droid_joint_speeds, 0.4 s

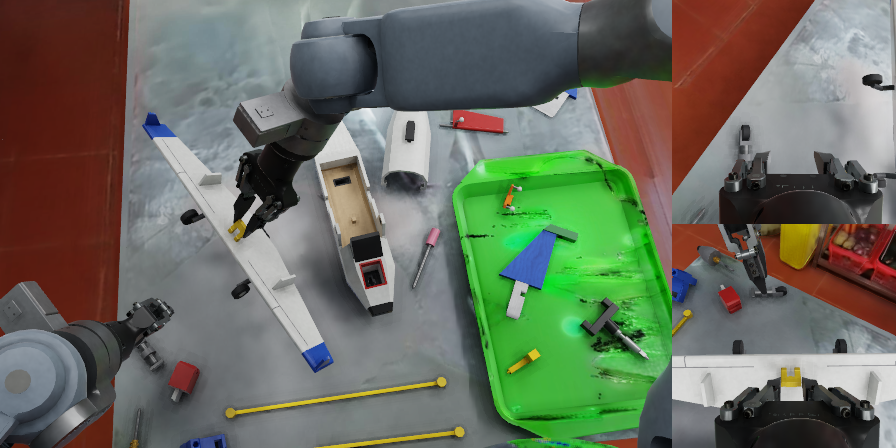R joints -133 -62 86 87 61 -14 -45, 481 28 118, -7 50 -87, 97 23 5, 22. L joints -10 -16 53 -128 -149 12 -58, 406 181 91, 36 -25 -90, 24 -91 34, 48. Camera 113 41 900, 38 -16 -91, -38 -92 0

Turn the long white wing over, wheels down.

[0.02, -0.73, -0.18, -0.39, -0.13, -0.47, -0.19, 1.00, -0.10, -0.44, 0.13, 0.10, 0.02, -0.20, -0.86, 0.70]
